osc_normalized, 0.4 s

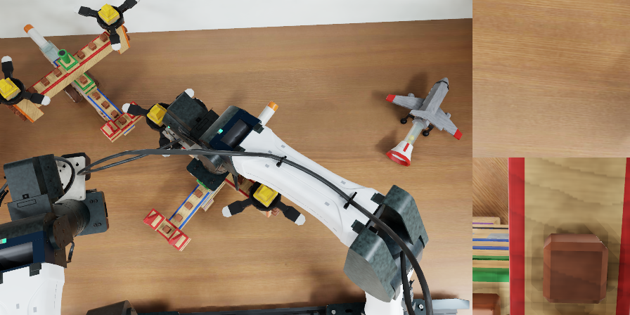R 304 61 165, 22 11 -97, 75 -66 9, 31. L 218 283 209, 42 4 -91, 11 -99 0, 29. Camera 30 27 893, 36 -1 -93, -5 -100 -1

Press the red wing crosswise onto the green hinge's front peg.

[0.000, -0.001, -0.002, -0.001, -0.005, -0.001, 1.00, 0.000, 0.000, 0.000, 0.000, 0.000, 0.000, 0.38]
